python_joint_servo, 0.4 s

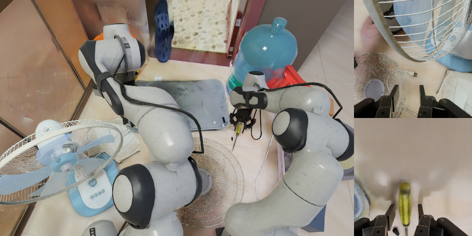R joints -42 40 26 -105 -20 119 27, 519 -403 18, -33 8 -94, -51 -85 11, 40. L joints 106 -42 -92 -92 -29 67 -123, 461 150 352, -49 8 -87, 57 78 -25, 35. Camera 19 33 1080, 51 -8 -86, -16 -99 0
right.servo_j([-0.732, 0.702, 0.450, -1.831, -0.357, 2.082, 0.475])
right.gripper.move(0.040)
left.servo_j([1.844, -0.728, -1.609, -1.612, -0.514, 1.167, -2.141])
left.gripper.move(0.035)

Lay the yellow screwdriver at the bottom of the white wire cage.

right.servo_j([-0.732, 0.699, 0.450, -1.832, -0.357, 2.081, 0.475])
right.gripper.move(0.000)
